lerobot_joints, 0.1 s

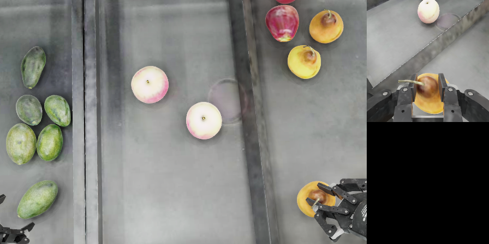R joints 4 -38 39 81 32 -1 -17, 297 -204 131, 44 57 -69, 78 -62 -1, 35. L joints -9 52 -23 -58 -54 -21 28, 262 399 110, 49 -42 -76, 65 76 0, 80. Camera 110 63 1274, 28 0 -96, 1 -100 0
{"right_j1.pos": 4.2, "right_j2.pos": -38.2, "right_j3.pos": 39.4, "right_j4.pos": 81.4, "right_j5.pos": 31.9, "right_j6.pos": -0.9, "right_j7.pos": -17.5, "right_grip.pos": 40, "left_j1.pos": -9.3, "left_j2.pos": 51.7, "left_j3.pos": -23.2, "left_j4.pos": -57.9, "left_j5.pos": -54.0, "left_j6.pos": -21.0, "left_j7.pos": 28.1, "left_grip.pos": 91}

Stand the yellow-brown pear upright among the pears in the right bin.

{"right_j1.pos": 5.0, "right_j2.pos": -35.8, "right_j3.pos": 38.9, "right_j4.pos": 75.6, "right_j5.pos": 31.1, "right_j6.pos": 2.9, "right_j7.pos": -19.1, "right_grip.pos": 0, "left_j1.pos": -9.3, "left_j2.pos": 51.7, "left_j3.pos": -23.2, "left_j4.pos": -57.9, "left_j5.pos": -54.0, "left_j6.pos": -21.0, "left_j7.pos": 28.1, "left_grip.pos": 92}
